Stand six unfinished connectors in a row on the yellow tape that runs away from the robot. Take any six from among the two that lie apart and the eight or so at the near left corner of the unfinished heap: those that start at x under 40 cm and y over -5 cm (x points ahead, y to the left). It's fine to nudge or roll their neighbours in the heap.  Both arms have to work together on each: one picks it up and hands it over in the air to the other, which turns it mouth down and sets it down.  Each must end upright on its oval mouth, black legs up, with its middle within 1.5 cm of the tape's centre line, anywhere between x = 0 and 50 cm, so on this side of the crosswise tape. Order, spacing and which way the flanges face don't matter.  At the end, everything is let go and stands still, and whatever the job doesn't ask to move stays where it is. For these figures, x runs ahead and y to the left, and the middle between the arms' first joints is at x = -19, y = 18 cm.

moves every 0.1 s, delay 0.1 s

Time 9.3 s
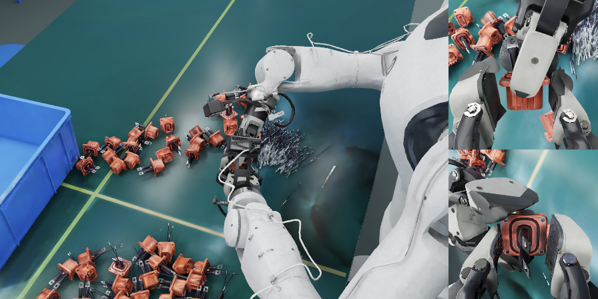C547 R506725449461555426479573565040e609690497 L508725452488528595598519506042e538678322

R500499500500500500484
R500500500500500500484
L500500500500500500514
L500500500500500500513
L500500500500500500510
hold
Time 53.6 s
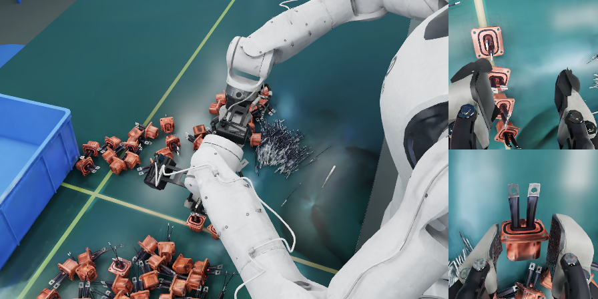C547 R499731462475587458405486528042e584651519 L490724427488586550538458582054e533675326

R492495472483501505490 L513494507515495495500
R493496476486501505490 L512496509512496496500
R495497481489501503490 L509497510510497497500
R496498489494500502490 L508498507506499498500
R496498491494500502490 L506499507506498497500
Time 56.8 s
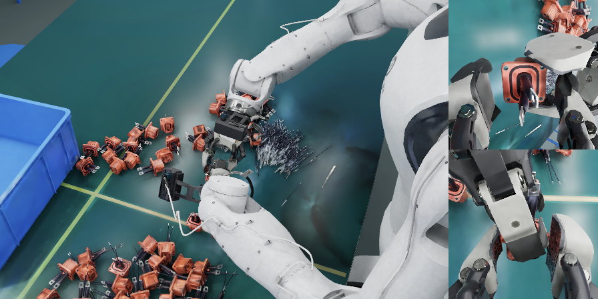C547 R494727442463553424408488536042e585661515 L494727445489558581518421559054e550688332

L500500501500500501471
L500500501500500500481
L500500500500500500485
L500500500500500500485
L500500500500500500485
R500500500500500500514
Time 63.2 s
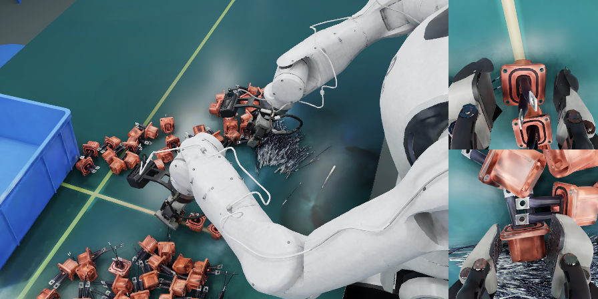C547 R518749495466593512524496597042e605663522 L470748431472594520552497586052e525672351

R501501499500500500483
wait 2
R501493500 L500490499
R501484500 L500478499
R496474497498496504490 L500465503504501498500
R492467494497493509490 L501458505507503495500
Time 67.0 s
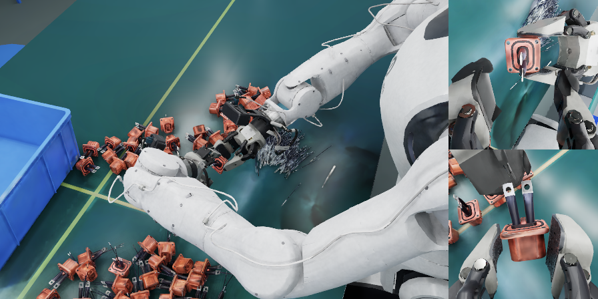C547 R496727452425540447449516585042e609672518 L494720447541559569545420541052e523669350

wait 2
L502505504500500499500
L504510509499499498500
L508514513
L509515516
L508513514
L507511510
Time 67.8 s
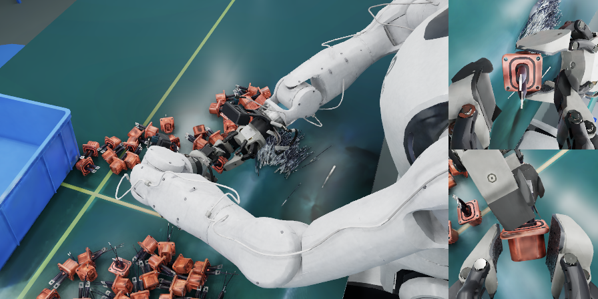C547 R496727452425540448449516585042e610672518 L496725453542559569543420541052e524670354

L503507505
L502505503e497497501
L500504501500499500472e497497499
L498503498499500501472
L499500499500500500482
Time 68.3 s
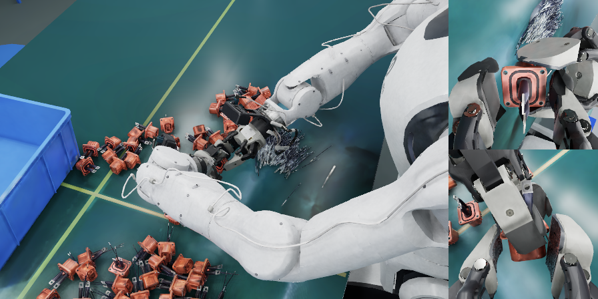C547 R496727452425540447449516585042e610671518 L498727455542559569543420542042e524669356

L499500500500500500485
L499500500500500500485
L499500500500500500485
R500500500500499500514
R500500500500500500513
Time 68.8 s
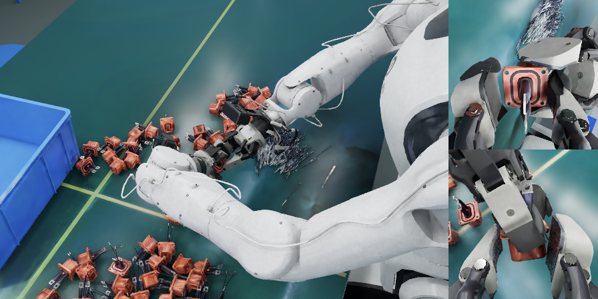C547 R496727452425540447449516585042e610671518 L498727455542559569543420542040e523669357

R500500500500500500510
hold
hold
hold
hold
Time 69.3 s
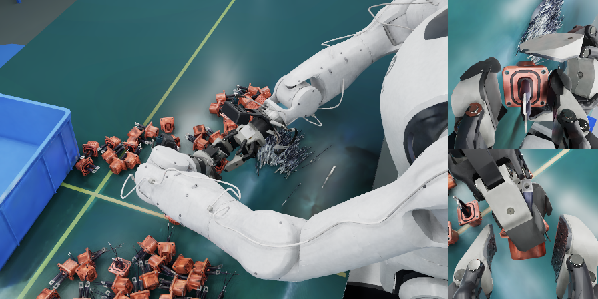C547 R496727452425540447449516585053e610671518 L498727455542559569543420542040e523669357

R505496503 L499502499
R511493507 L498504498
R517489511500499501500 L494506497496498503490
R520486513500497502500 L489506495493497507490
R521486514501496503500 L480502494491496511490
R520487515501496504500 L474500492489495513490
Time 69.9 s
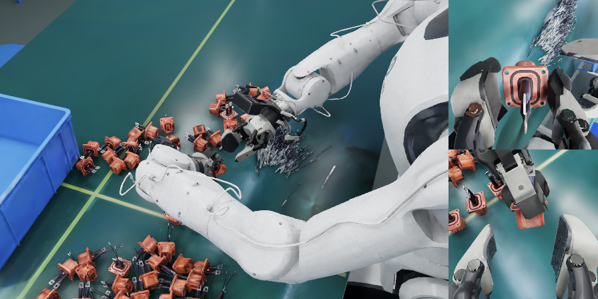C547 R503722457426539445446514583053e616666522 L494730453536566566546426549040e523668356

R519490513500495504500 L468497492489494514490
R517492512501495503500 L466495491489494513490
R515493510501495503500 L464494490489495513490
R513493509500495504500 L464493491489495514490
R513494510500496504500 L464497490488494514490
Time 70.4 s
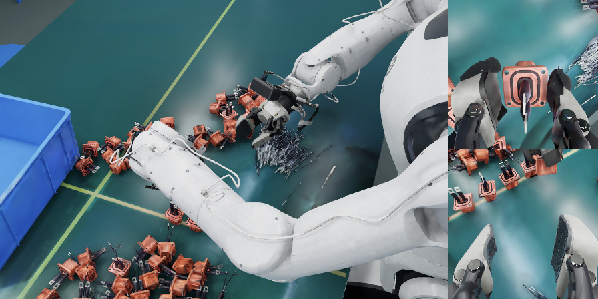C547 R512717462429534438438510577053e623660526 L478729448513584552555450567040e519663354

R513495511501496504500 L465500489488495513490
R508497507501497502500 L479501494493497508490
R508497506501498501500 L481508493494497508490
R509496507500497503500 L478516488492496510490
R508496506500497503500 L482514489493496508490
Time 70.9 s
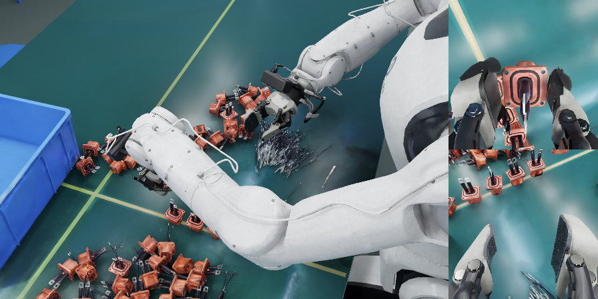C547 R517715466431531434432505573053e627656528 L464731442493593537556473578040e516658358

R506499505501498501500 L488514492494497507490
R506498504501498501500 L491515494494497507490
R505497504500498502500 L495515494494498506490
R503497503500498502500 L497514495495498505490
R502499503 L497512496497498504490
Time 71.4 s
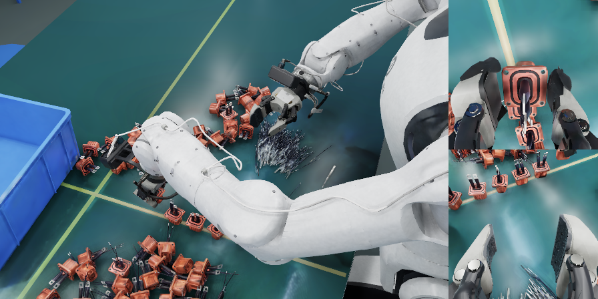C547 R521713468434529431429503570053e629654528 L458738438480594526554489583040e517659360

R502499503500499501500 L498510497497499503490
R501499502 L499509496497499503490
R501499502500499501500 L500508498497498503490
R501499502 L500508498497498503490
R500499503500499501500 L500509499497499504490
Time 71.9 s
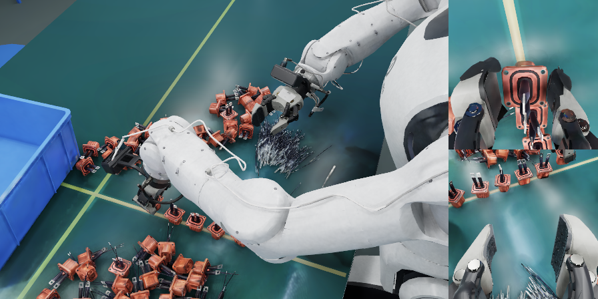C547 R522713468435528430427502568053e629653529 L457742436474594520552497585040e518660362

R500499502 L500507498498500503490
L502504499
hold
hold
hold
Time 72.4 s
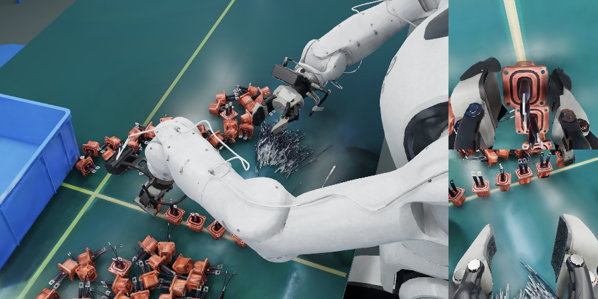C547 R522713469435528429426501568053e629653529 L457744436471594518552500586040e519661363

hold
hold
hold
hold
L500500500500500500507
L501500499
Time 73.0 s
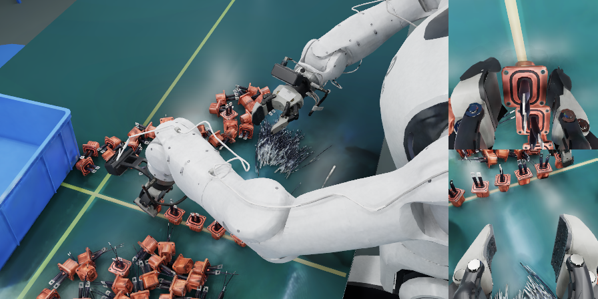C547 R522713469435528429426501568053e629653529 L457744436471594518552500586040e519661363

L502501499
L503502498
L502504499
L501506500
L499508501
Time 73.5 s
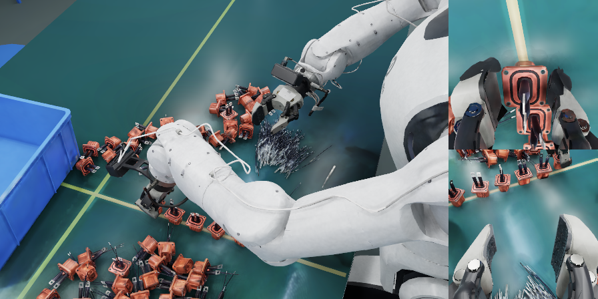C547 R522713469435528429426501568053e629653529 L458745435471594517551500586040e519661362

L499508502
L499507502
L499505502
L500503502
hold
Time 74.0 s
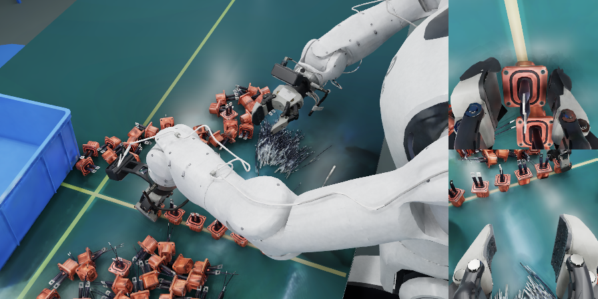C547 R522713469435528429426501568053e629653529 L457748436471594517552500586040e520662365

L500501501500500499514
L501501501500500499513
L501499501500500500509
hold
hold
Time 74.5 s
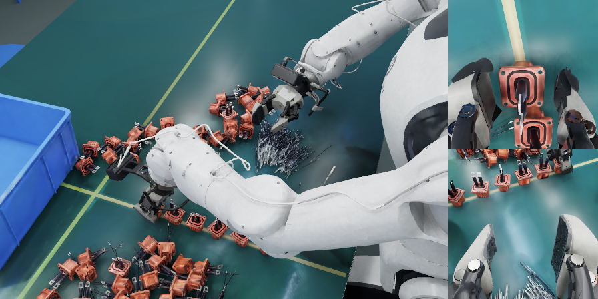C547 R522713469435528429426501568053e629653529 L457748436471594517552500586052e520662365

hold
hold
L499489499
L499478499
L499462498504500503500
L499454497507501506500
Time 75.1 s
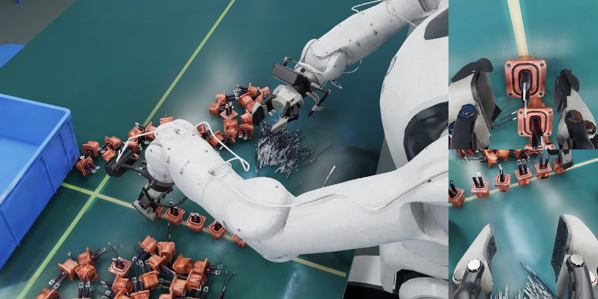C547 R522713469435528429426501568053e629653529 L457743435470594518551500586053e519661361

L499451488510502508500
L501452482511503510500
L500466484510502509500
L502480491509502507500e509508469
L503493497505501504500e508509485
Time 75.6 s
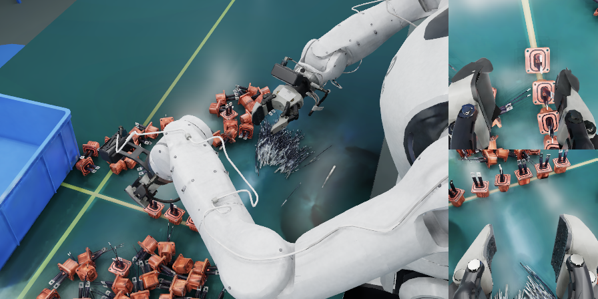C547 R522713469435528429426501568053e629653529 L456722429458584533554494584053e517659338

L502499499
L502500502
hold
hold
hold
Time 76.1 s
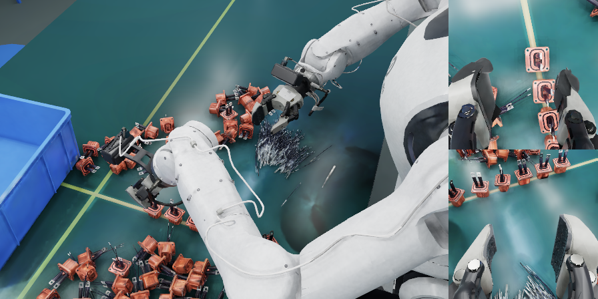C547 R522713469435528429426501568053e629653529 L457721428456583535554493584053e518661335

hold
hold
hold
hold
hold
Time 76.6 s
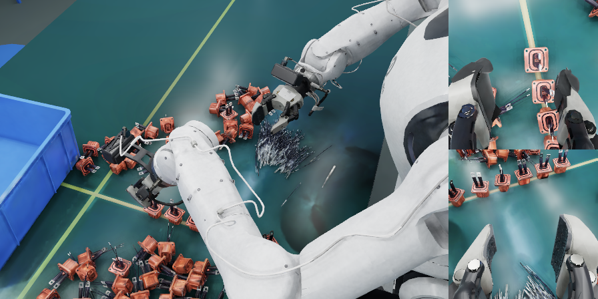C547 R522713469435528429426501568053e629653529 L457721428456583535554493584053e518661335

hold
hold
hold
hold
hold
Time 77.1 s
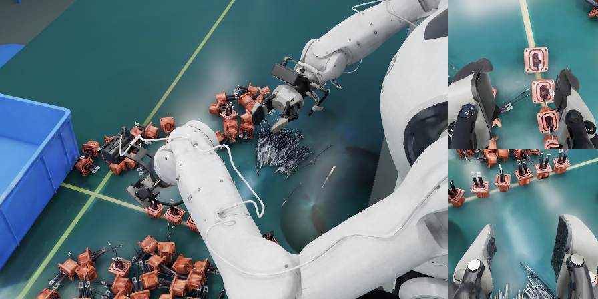C547 R522713469435528429426501568053e629653529 L457721429456582535554493584053e518661335

done
